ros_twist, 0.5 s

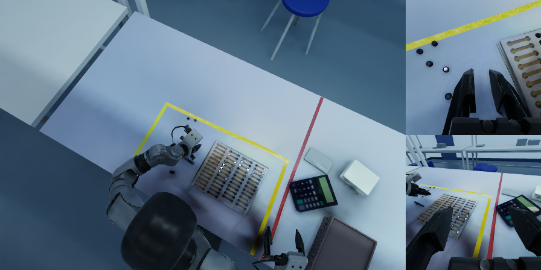R 168 -276 197, 88 40 -25, 39 -92 -7, 80. L 319 110 34, 66 -20 -72, -30 -95 -1, 21. Camera 104 -38 964, 26 15 -95, 50 -87 0

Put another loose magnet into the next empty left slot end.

right_twist: {linear: {x: 0.000, y: 0.000, z: 0.000}, angular: {x: 0.00, y: 0.00, z: 0.00}}
right_gripper: {position: 0.080}
left_twist: {linear: {x: 0.031, y: 0.073, z: -0.026}, angular: {x: 0.00, y: 0.01, z: 0.25}}
left_gripper: {position: 0.022}
